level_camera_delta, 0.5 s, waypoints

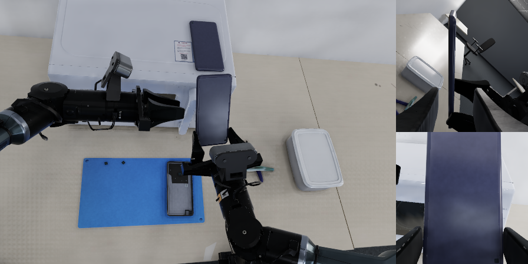R 157 585 278, -18 26 95, 98 -1 19, 74. L 68 537 308, 99 8 11, 13 -62 -77, 32. Camera 867, 19 88 43, 98 -21 0

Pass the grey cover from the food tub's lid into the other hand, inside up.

R504497500502502499459 L553507506499501499499
